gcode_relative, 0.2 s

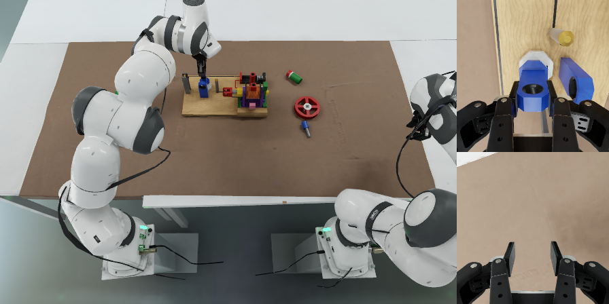R 305 -621 165, 1 2 -100, -96 29 -1, 47. L 626 129 106, 1 2 -100, -100 -1 -1, 33. Camera -179 1 1049, 42 2 -91, 0 -100 -2

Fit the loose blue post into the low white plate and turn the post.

T1 G91 G1 X-7.5 Y-25.1 Z-4.5 A-0.5 B0.0 C-0.5 S46.9
T2 G91 G1 X-0.3 Y-0.2 Z0.3 A-0.1 B0.4 C-0.2 S0.0
